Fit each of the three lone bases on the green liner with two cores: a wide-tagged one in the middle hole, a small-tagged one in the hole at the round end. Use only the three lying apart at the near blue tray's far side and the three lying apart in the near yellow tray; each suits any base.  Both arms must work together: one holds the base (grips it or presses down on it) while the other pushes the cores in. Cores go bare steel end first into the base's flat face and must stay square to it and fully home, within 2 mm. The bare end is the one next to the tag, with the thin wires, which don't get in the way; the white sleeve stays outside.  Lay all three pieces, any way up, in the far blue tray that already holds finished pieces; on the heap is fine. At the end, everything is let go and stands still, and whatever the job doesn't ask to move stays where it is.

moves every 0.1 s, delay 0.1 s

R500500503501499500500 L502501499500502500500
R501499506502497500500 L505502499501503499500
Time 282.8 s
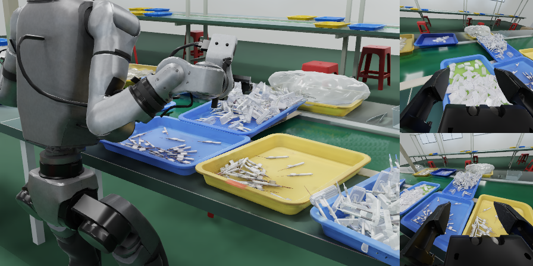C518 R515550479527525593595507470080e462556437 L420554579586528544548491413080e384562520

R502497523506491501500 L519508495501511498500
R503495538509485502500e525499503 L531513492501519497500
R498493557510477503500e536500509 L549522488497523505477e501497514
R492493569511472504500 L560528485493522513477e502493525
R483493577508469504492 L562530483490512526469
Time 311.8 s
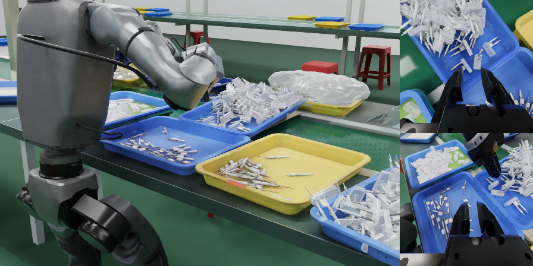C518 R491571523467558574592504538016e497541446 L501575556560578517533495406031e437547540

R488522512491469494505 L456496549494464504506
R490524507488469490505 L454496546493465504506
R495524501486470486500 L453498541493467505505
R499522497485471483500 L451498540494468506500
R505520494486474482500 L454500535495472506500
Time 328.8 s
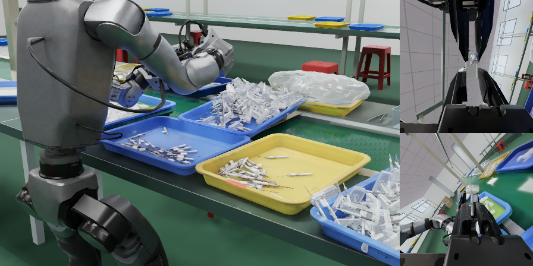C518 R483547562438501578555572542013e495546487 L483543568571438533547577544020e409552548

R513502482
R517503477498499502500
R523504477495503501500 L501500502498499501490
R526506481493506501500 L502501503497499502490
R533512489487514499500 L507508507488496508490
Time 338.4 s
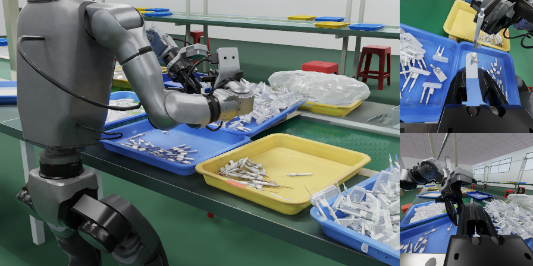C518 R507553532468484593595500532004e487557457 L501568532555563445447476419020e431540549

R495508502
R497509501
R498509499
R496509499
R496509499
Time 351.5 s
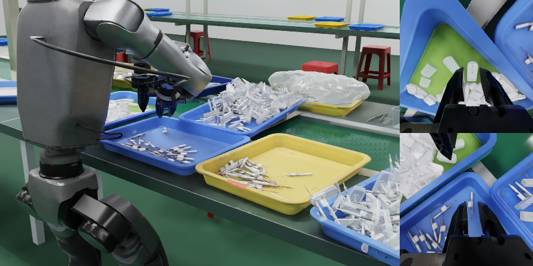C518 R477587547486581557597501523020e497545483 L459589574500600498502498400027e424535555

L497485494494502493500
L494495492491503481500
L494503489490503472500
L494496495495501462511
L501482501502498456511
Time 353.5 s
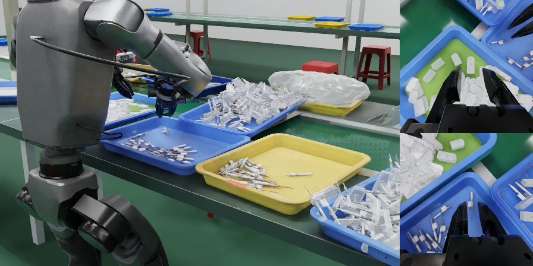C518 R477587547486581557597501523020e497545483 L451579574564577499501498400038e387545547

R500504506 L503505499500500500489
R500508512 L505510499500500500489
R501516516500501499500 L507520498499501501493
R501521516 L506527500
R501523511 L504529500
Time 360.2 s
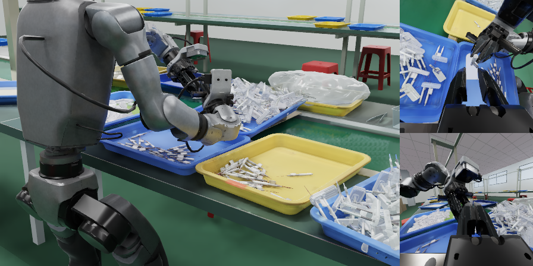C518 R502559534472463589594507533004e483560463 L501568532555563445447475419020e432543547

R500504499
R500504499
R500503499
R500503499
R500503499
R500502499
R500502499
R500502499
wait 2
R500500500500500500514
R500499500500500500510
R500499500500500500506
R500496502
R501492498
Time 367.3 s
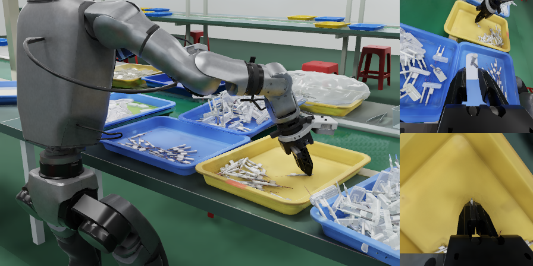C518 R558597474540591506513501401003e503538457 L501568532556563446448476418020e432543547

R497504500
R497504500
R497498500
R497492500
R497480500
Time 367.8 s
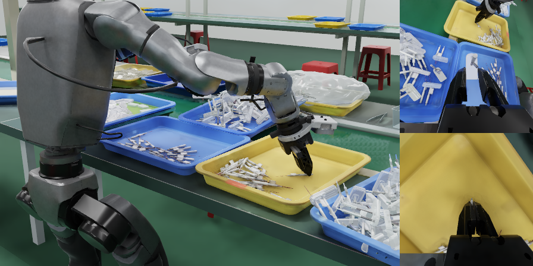C518 R558598474539592505514500401003e503538457 L501568532556563446448476418020e432543547

R501469501
R504459507505499496497
R503458513508497494497
R501457528515490489497
R500454540521485484497
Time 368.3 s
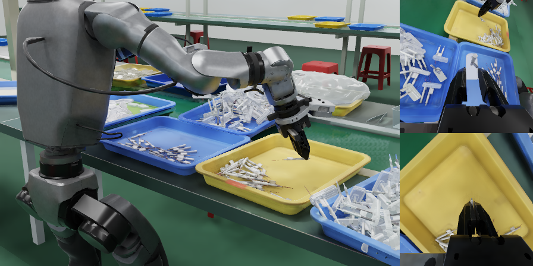C518 R556587476540591509517503402003e502537452 L501568532556563446448476418020e432543547

R495450551527479480497
R492446560531476479497
R485445562532473479497e486511487
R481446558531472479497
R476449551530472480497
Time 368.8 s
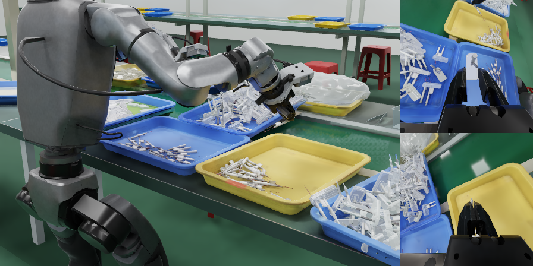C518 R550571497547568556551530420003e497541444 L501568532556563446448476418020e432543547

R472451547529471480497
R465455544529469481497
R460459540528467481497
R454465535527466481497
R451469531526466481497
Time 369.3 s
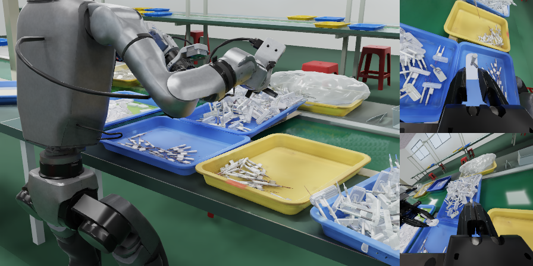C518 R535555517523525594587538468003e492546443 L501568532556563446448476418020e432543547

R449474525526466481497
R449477520525467481497
R455488514521473483497
R461496511516478486497
R473507509510487491497
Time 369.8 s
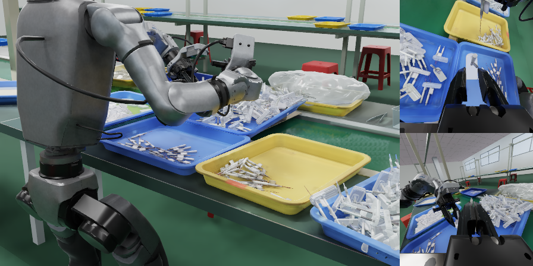C518 R514547527478489597596517523003e490552450 L501568532556563446448476418020e432543547

R481514510505493494497
R489514508503498497497
R493511507502499498497
R497504504
R499499502
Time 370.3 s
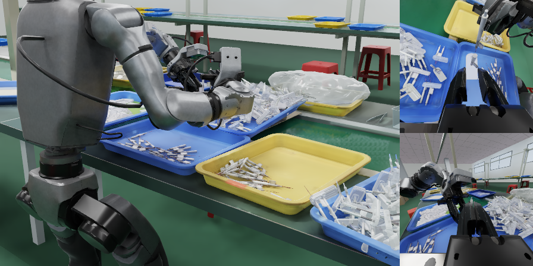C518 R507553531469485594594511533003e488556455 L501568532556563446448476418020e432543547

R500495500
R500495500
R500495500
R500495500
R501495500
R501496500
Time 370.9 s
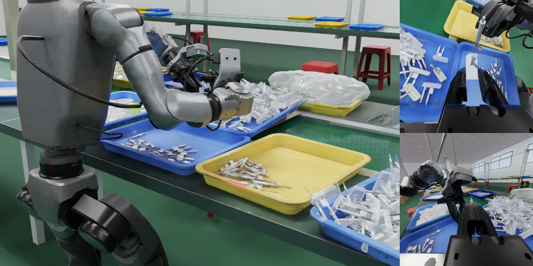C518 R507553531469485594594510533003e487556455 L501568532556563446448476418020e432543547

R501497500
R501498500
R501498500
hold
hold
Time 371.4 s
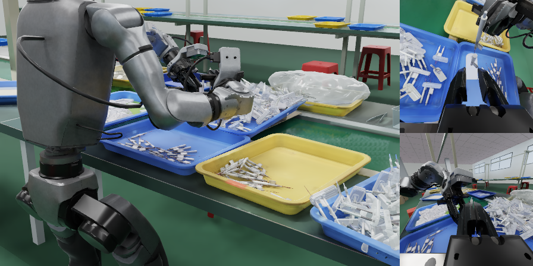C518 R507553531468484594594509533003e487556455 L501568532556563446448476418020e432543547

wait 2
R499502502
R498503505
R496505505
R495508505
R496510503
R497511501
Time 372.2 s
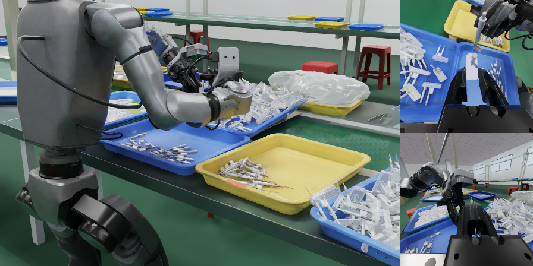C518 R506553533468483593594509533003e487556456 L501568532556563446448476418020e432543547

R498511499
R497511499
R497512498
R497513498
R498514497
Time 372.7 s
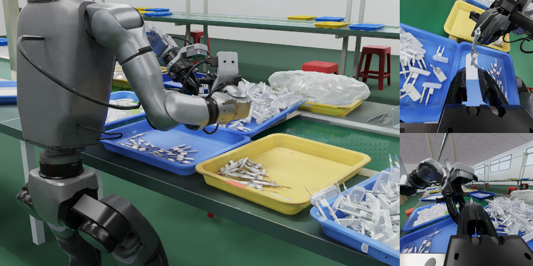C518 R506555533469483593594508533003e486557457 L501568532556563446448476418020e432543547

R499515497
R499513498
R500510499
R499508499
R500507500
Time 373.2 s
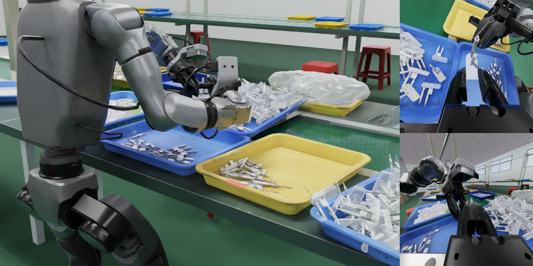C518 R506557532468481593594508534003e486557458 L501568531555563445447475419020e432543547

R499507500
R499507500
R499507500
R500507499
R500507499
R500506499
R500503499
R500502499
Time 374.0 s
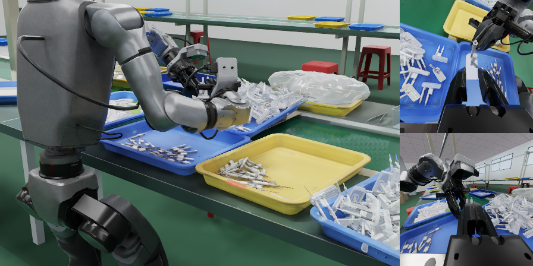C518 R505558532468483593594508534003e486558458 L501568532555563445447475419020e432543547

R500502499
R500502499
R500502499
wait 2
R500500500500500500514
R500499500500500500510
R500499500500500499507
R499492503503499498500 L500501498
R500487499503499498500 L500501498
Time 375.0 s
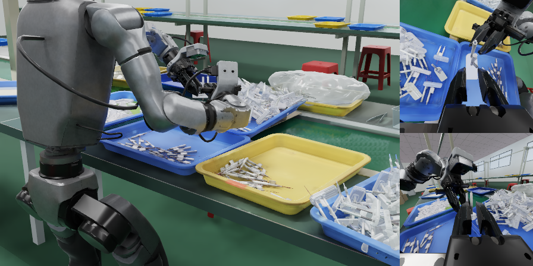C518 R506561531469486594594511532012e485557456 L501568532556563446448476418020e432543547

R502484495503499498500 L500501498
R505477488503500498500
R509473483503500499500
R512474480500503500500 L500500502501499500490
R515478479497505501500 L500500504501497500490
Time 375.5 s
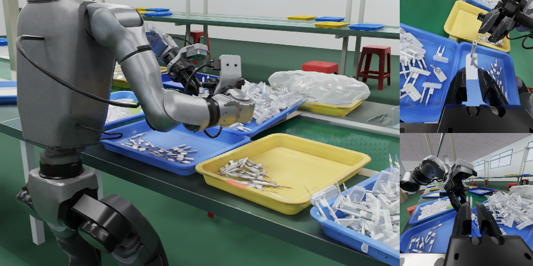C518 R508556526469488594594510532012e486555451 L501568532556563446448476418020e432543547

R517491478487511501500 L501499516504489500490
R518502477479515501500 L502498527506482500490
R513512476469516498500 L500503540509474502490
R508516475464515496500 L497508548512469503490
R502519475461511492505 L493516550513469505490
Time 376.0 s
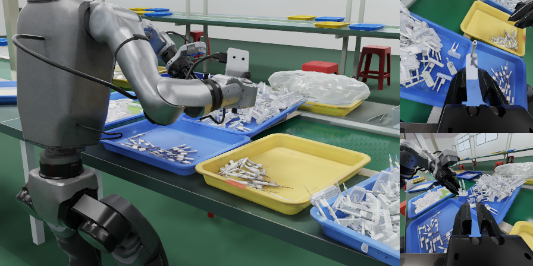C518 R515562512490528595598518505012e487544437 L502569544566568469472485405020e431544547

R498521474461508490505 L491521548513472506490
R497518477466504489500e510475495 L491527536510479506490
R497515479470502489500e510482501 L492531526507485505490
R500508486481501492500 L494534515504492503490
R502503492489501494500 L497533509503496501490
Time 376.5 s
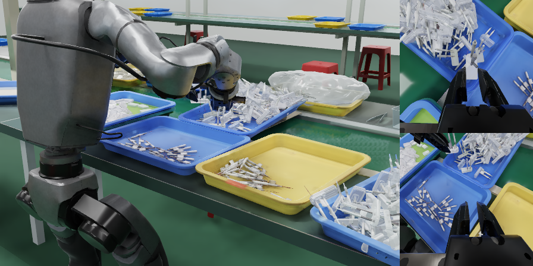C518 R513571501502573568600503494016e490532432 L499580557565576497501496400020e430549544

R502498498498501497500 L499528504
R503495502 L499523501
R503494503 L499514500
R504494503 L499509500
R504494503 L499506500501501501514
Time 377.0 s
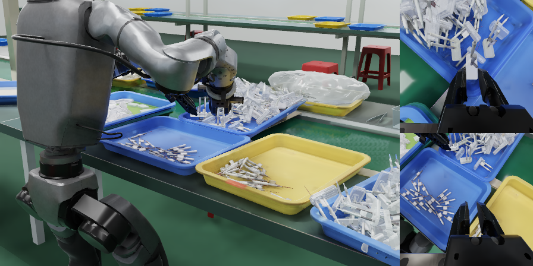C518 R512572500503576565600502493016e491531432 L499588558566575499502497400020e428552542

R504494503 L498505499500501501512
R503495503 L498504499500501501509
R502497502 L498503500
R501498501 L498503500
L498502500
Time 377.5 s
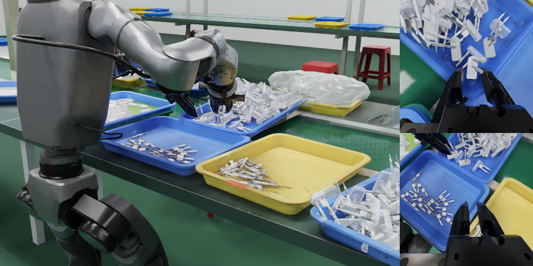C518 R513571501504574567600501493016e491531432 L499588559566576499502498400031e428552542

L497496500
L495490500
L492478499
L490469498
L484461500500500497500
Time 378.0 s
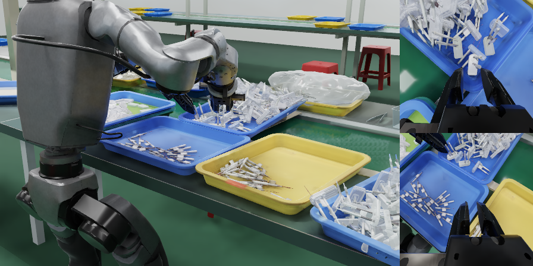C518 R513570501505574567600500493016e491531432 L496585559564577500502499400031e426552543

L480458501500500495500
L471460504499500490500
L463467505498500487500
L470476505499500488500
L483481503500501490500
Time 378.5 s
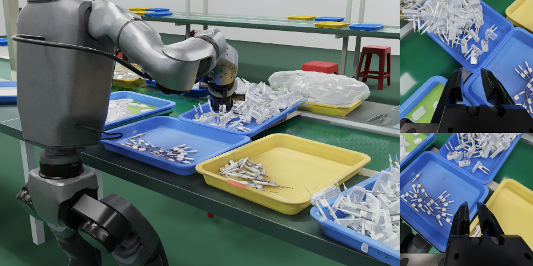C518 R513570501505574567600500493016e491531432 L484571562572570501503499400031e417551547

L495489500500501494500
L498494502500500497500
L500497500
hold
hold
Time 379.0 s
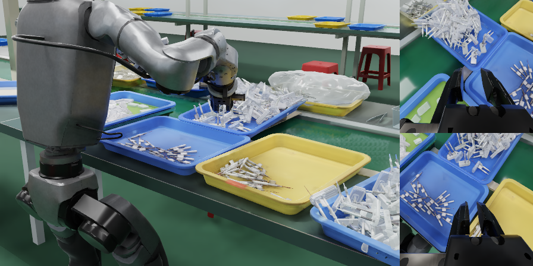C518 R513570501505574567600500493016e491531432 L481567562576565500502499400031e412552547

hold
hold
hold
hold
hold
hold
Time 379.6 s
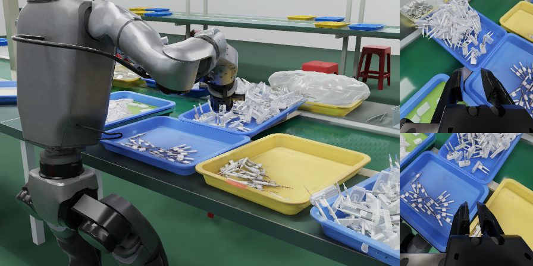C518 R513570501505574567600500493016e491531432 L481567562576565500502498400031e412552547

hold
hold
hold
hold
hold
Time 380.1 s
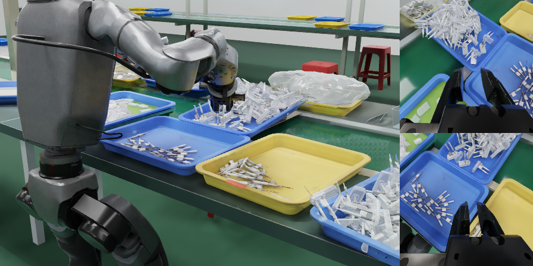C518 R513570501505574567600500493016e491531432 L481567562576565500502498400031e412552547

hold
hold
hold
hold
hold
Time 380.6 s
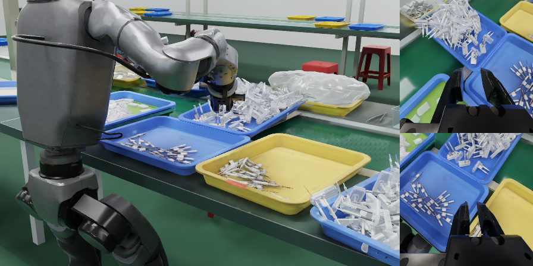C518 R513570501505574567600500493016e491531432 L481567562576565500502498400031e412552547

done
